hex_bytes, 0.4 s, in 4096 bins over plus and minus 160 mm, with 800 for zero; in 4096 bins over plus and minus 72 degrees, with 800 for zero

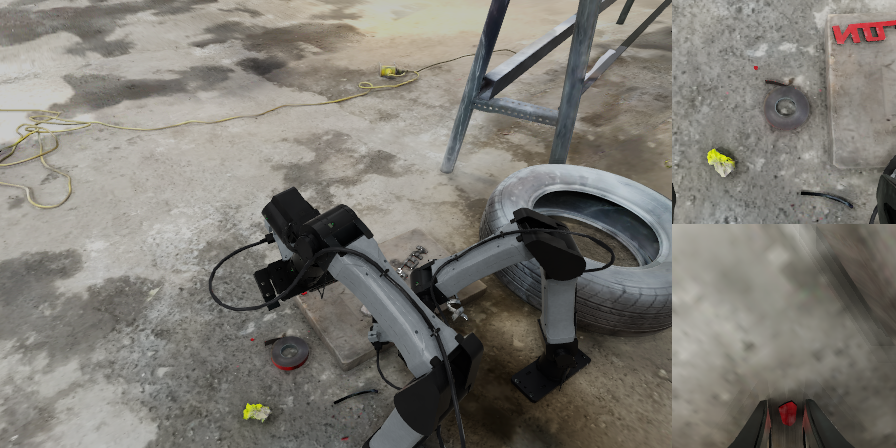R 172 909 624, -2 100 0, 12 0 99, 18. L -77 607 573, -26 86 43, 86 1 51, 98. Camera 916, 0 63 78, 100 0 0

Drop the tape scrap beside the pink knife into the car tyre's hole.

800800800800809800EE9800800800800800800000
